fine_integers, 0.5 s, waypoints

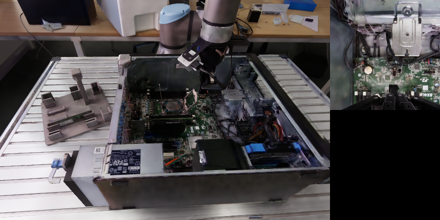R 319 67 85, 0 0 -100, 100 0 0, 0. Camera 766 -94 464, -69 6 -72, 6 100 3
31934,6671,8548,-22227,-22174,-9,0

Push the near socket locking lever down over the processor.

32355,5610,6606,-22230,-22187,-4,4
